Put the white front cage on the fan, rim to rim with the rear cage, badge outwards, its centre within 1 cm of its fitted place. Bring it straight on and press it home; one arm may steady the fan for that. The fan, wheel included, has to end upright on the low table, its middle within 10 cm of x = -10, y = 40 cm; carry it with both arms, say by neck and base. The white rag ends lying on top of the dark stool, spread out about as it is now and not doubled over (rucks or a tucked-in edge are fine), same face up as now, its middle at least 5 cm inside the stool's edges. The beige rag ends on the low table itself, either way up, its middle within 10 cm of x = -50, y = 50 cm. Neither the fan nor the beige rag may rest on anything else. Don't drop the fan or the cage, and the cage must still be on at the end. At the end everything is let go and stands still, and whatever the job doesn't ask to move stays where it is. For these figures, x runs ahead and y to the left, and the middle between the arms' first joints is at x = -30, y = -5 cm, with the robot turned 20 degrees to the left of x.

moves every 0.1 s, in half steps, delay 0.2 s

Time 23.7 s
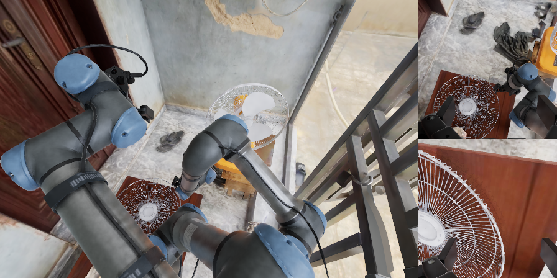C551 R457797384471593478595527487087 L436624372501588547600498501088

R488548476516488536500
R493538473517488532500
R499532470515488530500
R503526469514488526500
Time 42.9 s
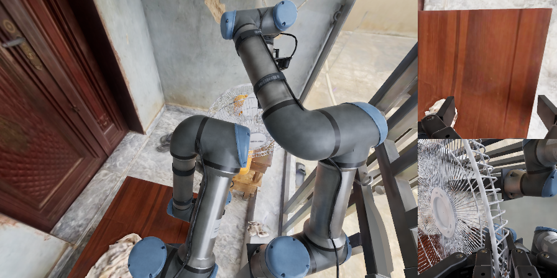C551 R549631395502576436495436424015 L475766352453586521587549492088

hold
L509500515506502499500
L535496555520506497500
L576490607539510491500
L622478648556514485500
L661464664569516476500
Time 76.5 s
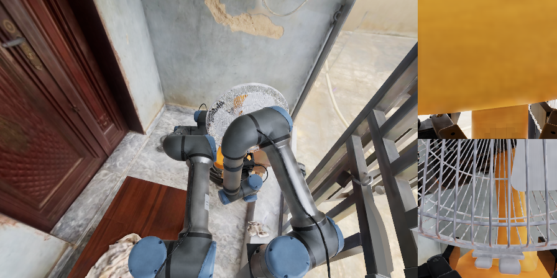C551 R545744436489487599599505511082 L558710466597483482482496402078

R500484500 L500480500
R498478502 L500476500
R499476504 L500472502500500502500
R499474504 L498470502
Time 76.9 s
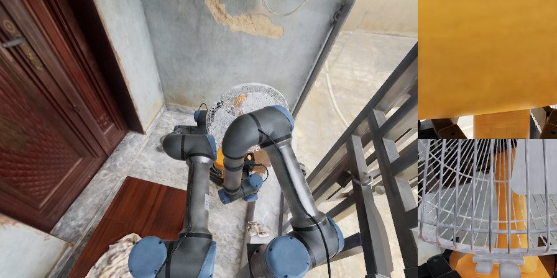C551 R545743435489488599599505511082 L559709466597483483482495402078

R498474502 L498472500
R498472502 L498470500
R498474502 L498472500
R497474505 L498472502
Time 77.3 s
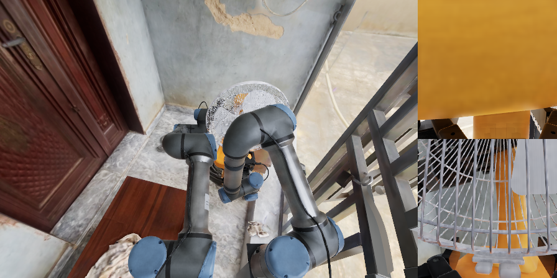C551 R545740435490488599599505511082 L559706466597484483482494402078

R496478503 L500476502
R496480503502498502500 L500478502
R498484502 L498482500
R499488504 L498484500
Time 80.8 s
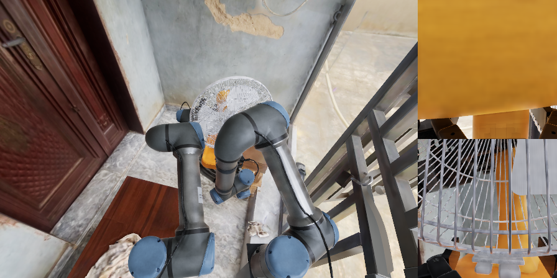C551 R523734434476488596597505525082 L533701466599484496495494400078

R473498496502494502500 L465492498502494500500
R479498495 L471494497
R479498495502496500500 L471492497504496499500
R477500496502494500500 L471492495504496499500
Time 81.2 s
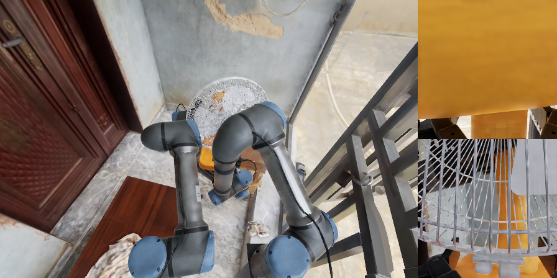C551 R519735433472488595596506528082 L527701466599484500499494400078

R475502494502494500500 L464496494502494500500
R472502492500494502500 L465496496502494500500
R472500492502494502500 L464494494502494502500
R479498495 L473494496
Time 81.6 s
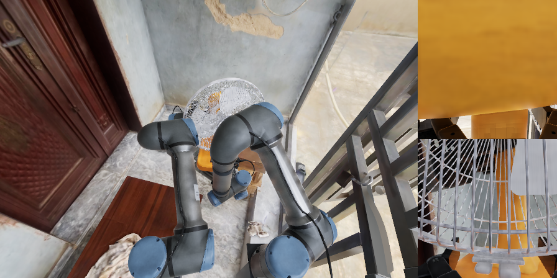C551 R515735432469488594595505531082 L522702465599484503502494400078

R481500495502494500500 L473494494502494500500
R479502495500494502500 L473494496502494500500
R474504492500492502500 L466498493502492500500
R474504492500494502500 L466498493502494500500
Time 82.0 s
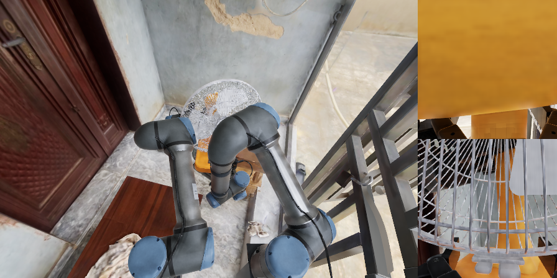C551 R511736431466488593594505534082 L518703463599485506505494400078

R474504490502494500500 L464496492504494499500
R481502493 L473494494
R481502493502494500500 L472494492502496500500
R481504493500494502500 L472496492502494500500
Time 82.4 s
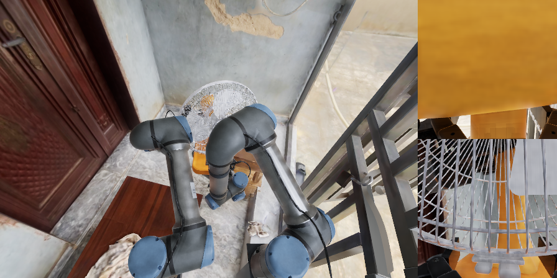C551 R507738429463488592592506538082 L512705462598484510509494401078

R474506490500492502500 L466500491502492500500
R474506492502494502500 L468500491502494502500
R474504492502494500500 L466500491502494502500
R481504493 L475496494
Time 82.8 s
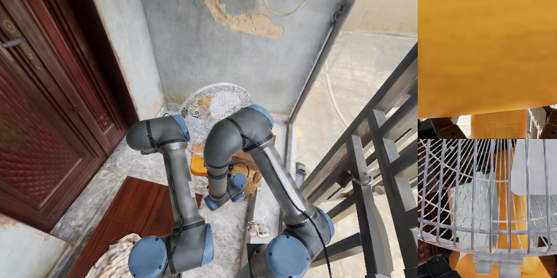C551 R503739427460488591591506541082 L508706461598484514513494401078

R482504491500494500500 L473502494502494500500
R482504491502494502500 L474498492502494500500
R476508488502492502500 L466502489502492500500
R476506490502494502500 L468500489502494500500
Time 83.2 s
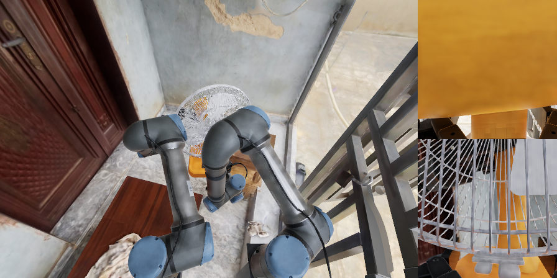C551 R500741426457488589590505544082 L503707459597485517516494401078

R476506490500494500500 L468502491502494500500
R483504493 L474498492
R483506493500494500500 L474500492502494500500
R482506491502494502500 L474500490502494500500
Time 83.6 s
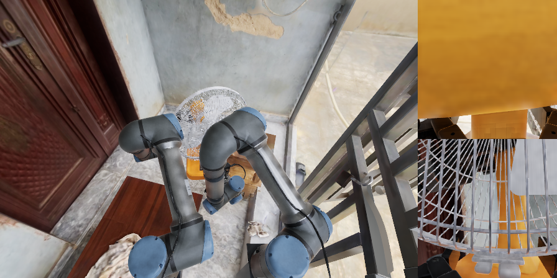C551 R496743424453488588588505548082 L498709457597485521520494402078

R478508487502492502500 L468504489502492500500
R478506489502494502500 L470502489502494502500
R478506489500492502500 L468502489504494501500
R483504493 L476498492
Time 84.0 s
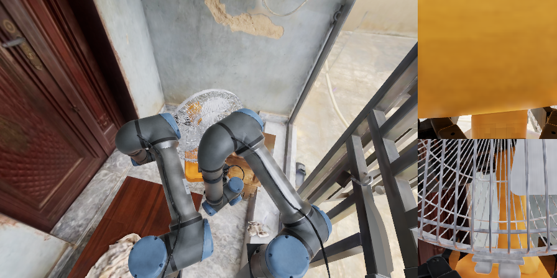C551 R493745422450488586586505551082 L494711455596484524523494403078

R484506490500494500500 L476504492502494500500
R482506491502496500500 L476504488
R480508487502494500500 L469508487500492500500
R478508487502492502500 L469504487502494500500
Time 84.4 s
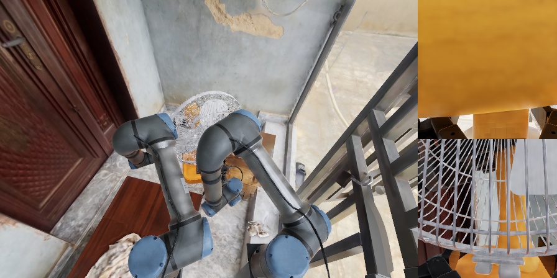C551 R490746420447488584584506554082 L489713454595485527527495404078

R480510487500492502500 L467506487502492500500
R483504493500494502500 L476500492
R484506490500496500500 L476504490502494500500
R484508490502494500500 L476506488
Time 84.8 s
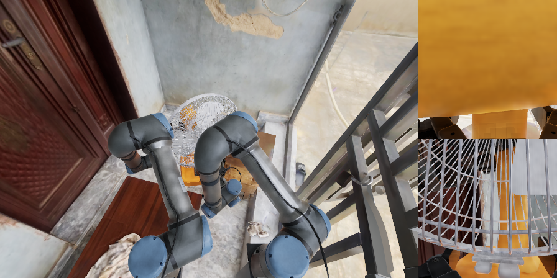C551 R487749418443488582582506557082 L485715451594485531530494405078

R480510487502494500500 L469508485502492500500
R480508487502492502500 L469506487502494500500
R480508487500494502500 L469506487502492500500
R485504492500494502500 L476502492
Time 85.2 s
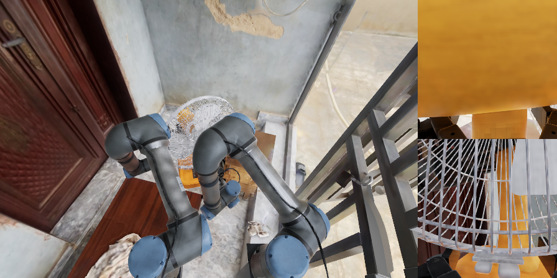C551 R484751416441488580580505560082 L480717449593484534534494406078

R484508490500496500500 L478504487502494500500
R484508490502494500500 L476504488502494500500
R482510487502494500500 L471508485500492500500
R480506487502492502500 L471506486502494502500
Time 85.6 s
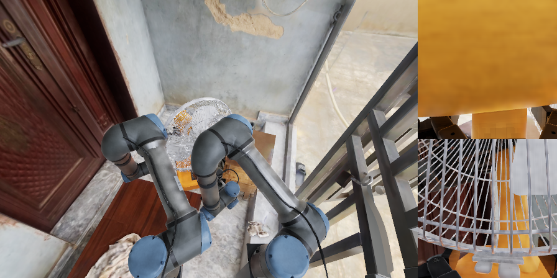C551 R481753414438488578578506563082 L476719447591484538537494407078

R482510487500494502500 L471508485502494502500
R484508490500494502500 L478506487
R486506490500494502500 L478504487500494500500
R486508488500494500500 L478506487500494500500
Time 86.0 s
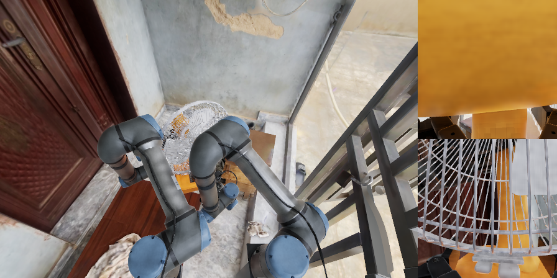C551 R478755412435488575575506566082 L472721445590485541541495409078

R482510487502492500500 L471508485502492500500
R480508487502494502500 L471506485502492500500
R482510487502492502500 L471508483502492500500
R486506490 L478506487
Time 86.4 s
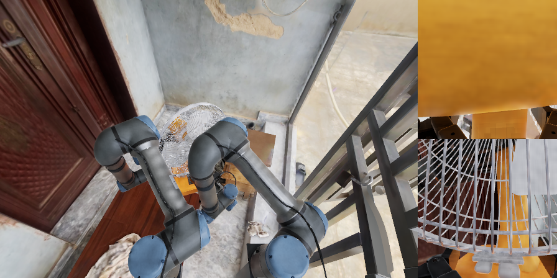C551 R475757410433488573573506568082 L469723443588485544544494410078

R487504492500494502500 L478506489502496502500
R486508488500494500500 L477508486502494500500
R482510487500492500500 L471508483502492500500
R482510487502494500500 L471510483502492500500
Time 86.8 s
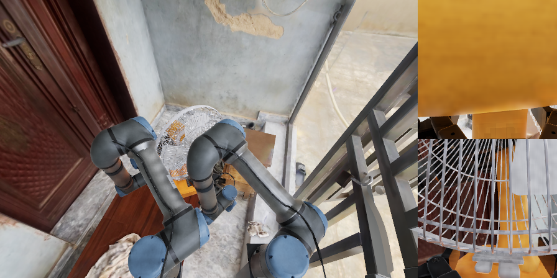C551 R472759407429488570570506572082 L464725440587485548547495412078

R482510487502494502500 L473508484502494500500
R486506490 L480506487
R486506490500494502500 L479504485502494500500
R486508488500494500500 L477506484500494500500
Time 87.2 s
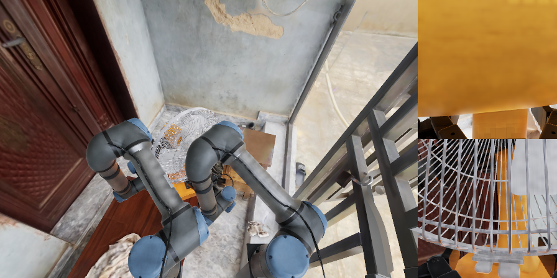C551 R469762405427488567567506574082 L460728437584485552551495414078

R481510485500492500500 L473510482500492500500
R482510487502492500500 L473510484502494500500
R481510485500492502500 L473510482502492502500
R486508488500494502500 L479506485502494502500
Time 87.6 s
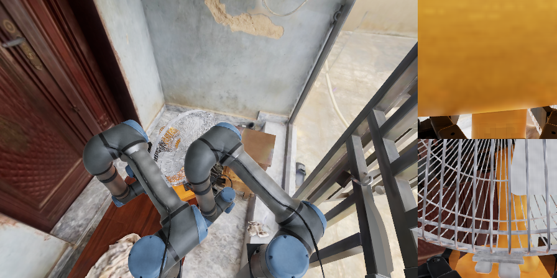C551 R467764403424488564564506577082 L456730434582485555555494416078

R488506490500494502500 L479506485500494500500
R486508490502494500500 L477508486502494500500
R484510486502492500500 L472510480502492500500
R484510486502494500500 L474508480502492500500
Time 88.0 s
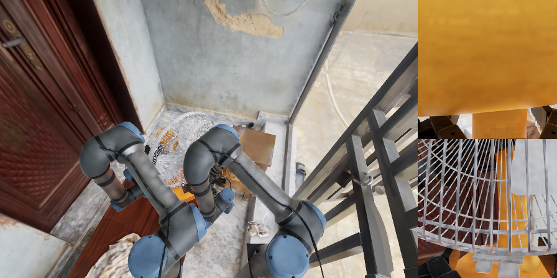C551 R464766400422488561561506579082 L452732432580485558558494419078

R483510485500492502500 L474508480500492500500
R486506488 L479506485
R486506488500494502500 L479506485502494502500
R486506488502494500500 L477508486502494500500
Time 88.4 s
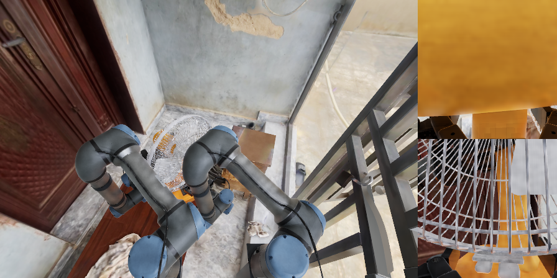C551 R462769398419488557557506582082 L448734428577485562562494421078

R484510486502492500500 L474508480502492500500
R484510486500492500500 L474510480502494500500
R481512485500492502500 L474508480502492500500
R486508488500494502500 L479506483
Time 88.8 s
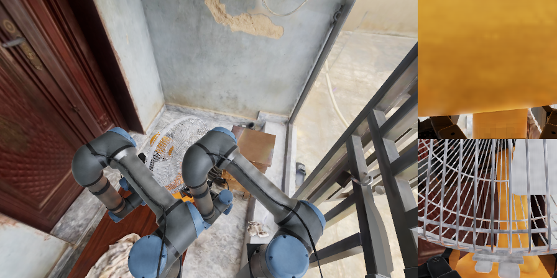C551 R459770395417488554554505584082 L444736426575485565565494424078

R486506488502494502500 L479506483500494500500
R486506488500494500500 L479508483500494502500
R484508486500492500500 L474510480502492502500
R483510485500492500500 L474510480502492500500
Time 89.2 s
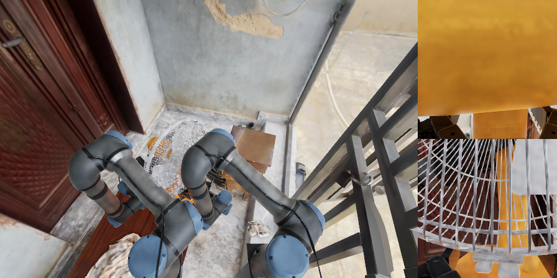C551 R457773393415488551550506586082 L441738422572485567567494426078

R483510485502492502500 L474510478502492500500
R486506488502494502500 L481506483
R486506488502494502500 L481504483500494502500
R486506488500494502500 L481506483500494500500
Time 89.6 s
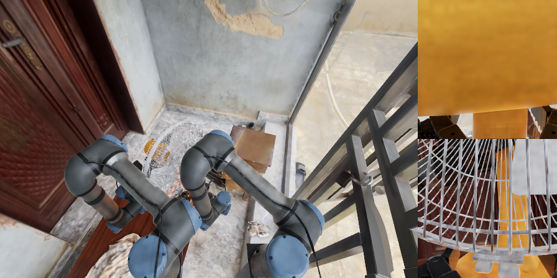C551 R454775390412488546546506589082 L436741419569485571571495430078

R483508485500492502500 L474508478502492500500
R483508485500492500500 L474510478502492500500
R484508486500492500500 L476508478502492502500
R486508490500494500500 L481506483500494500500
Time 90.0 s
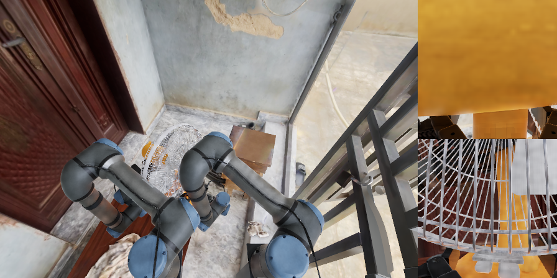C551 R451777388410487543542506590082 L433743416566485574574495433078

R488506488500492502500 L481506483500494500500
R486506488502492502500 L479506481500492500500
R483506485502492502500 L476508476502492502500
R486508486502492500500 L476508476502492500500
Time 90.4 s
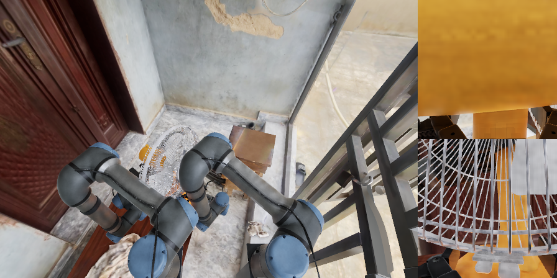C551 R449779385409488539538506592082 L429745413563485576577494436078

R483506485500492500500 L476508476502492500500
R486506488500492500500 L481504483500492500500
R488506488500494502500 L481504481500492502500
R486506488500492502500 L481506481500492500500
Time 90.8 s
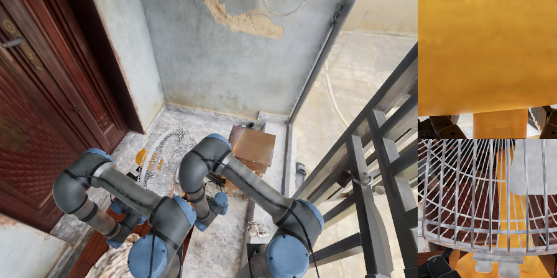C551 R446781383407488534533506594082 L425747409559484580580495440078

R486506486500492502500 L476508476502492500500
R484506486500492500500 L476506476502492500500
R484506486502492500500 L478506475502492502500
R486504488502492500500 L481504481500494500500
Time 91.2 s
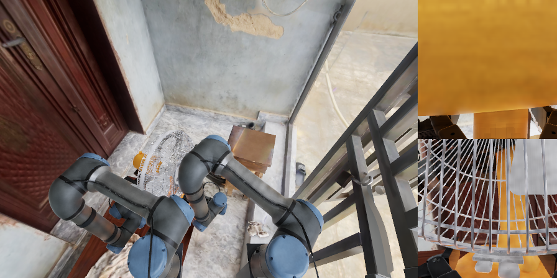C551 R444782380405488529529506596082 L422748405554485582583495444078

R488504488502492502500 L483504481500494500500
R486504486500492502500 L480504479500492500500
R483506485500492502500 L476506476502490502500
R483504485500492500500 L478504475502490500500
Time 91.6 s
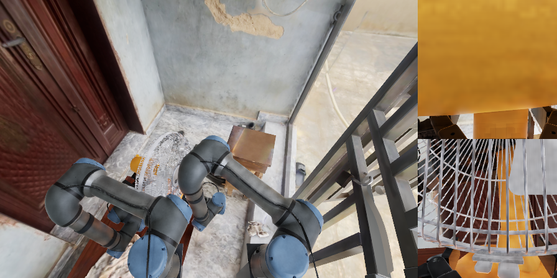C551 R442784378404488525524506597082 L418750402551485585585494448078

R486504486500492500500 L480504477502492500500
R488502490500494500500 L485502482
R489500492500494502500 L485502484500496502500
R491500493502494502500 L485502484500494502500
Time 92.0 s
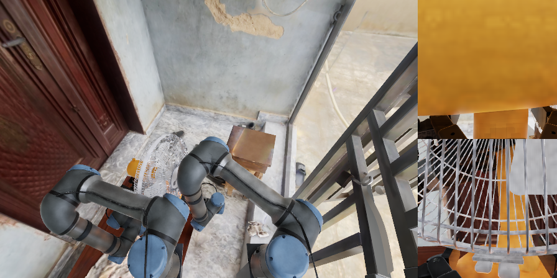C551 R439785375403488520519506598082 L414751398546484588588495453078

R489502492500494502500 L485502482500494502500
R491500493502494500500 L485500484500494500500
R491500493 L489500486
R493498493502496500500 L490500487502496500500
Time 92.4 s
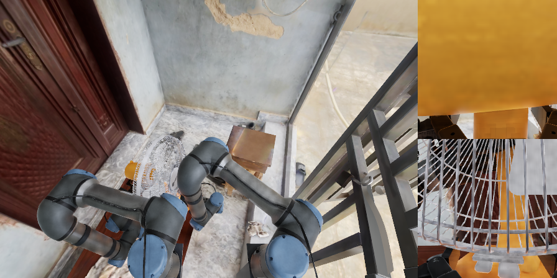C551 R438786373402487517516506599082 L412752395543485589590495456078

R493500495500496502500 L492500489502496500500
R493498497 L493498493
R493498497 L495498493
R495498497500498500500 L495498493500498500500
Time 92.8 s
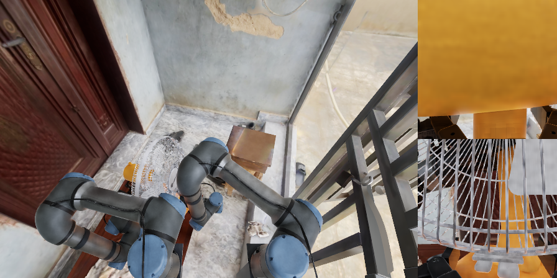C551 R436787372402488514513506599082 L410752393541484590591495458078

R495498497 L492498491
R495498497500496500500 L494498491
R496498499 L494498491500498500500
R496498499 L494498491
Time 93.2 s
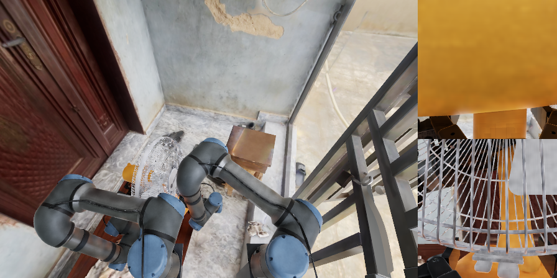C551 R436787371402488513512506599082 L409752392539485591591495459078

R496496501 L495498493502498500500
R496498501500498502500 L495498495
R496498499 L495498495502498500500
R496496499 L497498494
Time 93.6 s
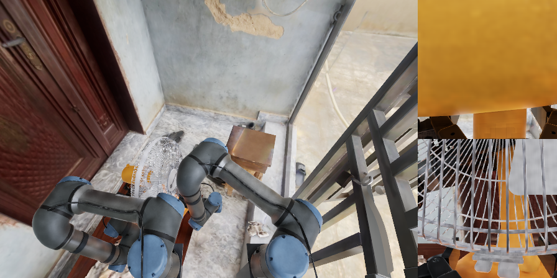C551 R435787370401488511511506599082 L408753391538485591592495461078

L497498494
R498496498502498500500 L497498494500498500500
R496496499 L495498495
R496498499 L495498495
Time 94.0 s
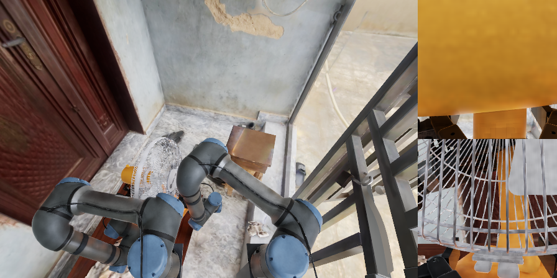C551 R435787370401487510510506599082 L408753390537484591592495461078

R496496501 L495498495
R496496501500498500500 L495498495500498500500
R496496501 L497498494
R496496501 L497496496
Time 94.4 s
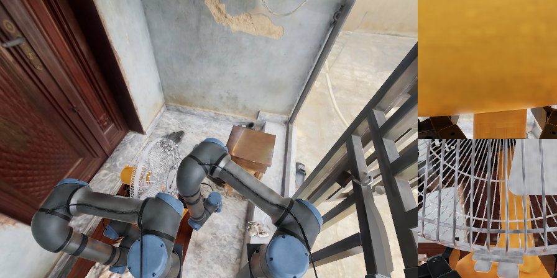C551 R434787369401488509508506599082 L407753390537485592592495462078

R498496502 L499496496
R498496502 L500496498
R498496502 L500496498
R498496502
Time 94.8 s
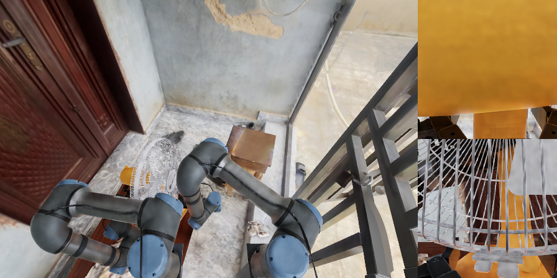C551 R434787369401488508508506600082 L407753389536485592593495463078

R498496502
R498496502
R498496502
R498498502 L500500498
R498502502 L500502498
R500510500 L500508500
R500516500 L500514500
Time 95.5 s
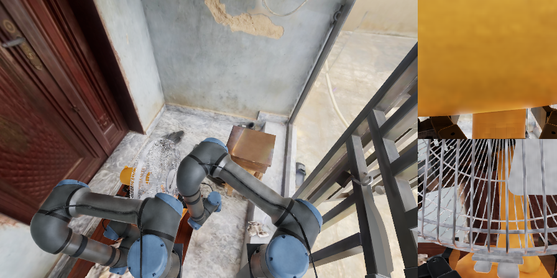C551 R434787369401488508508506600082 L407753389536485592593495463078

R502520498 L500518500
R502520498 L498520500
R502520498 L500518500
R502518498 L498516500
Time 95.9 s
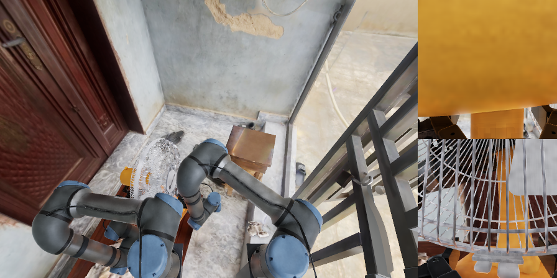C551 R434789370401488508508506600082 L407755389536484592593495463078

R502516498 L500512500
R502514498 L498512500
R502516498 L500512500
R502514498 L498512498
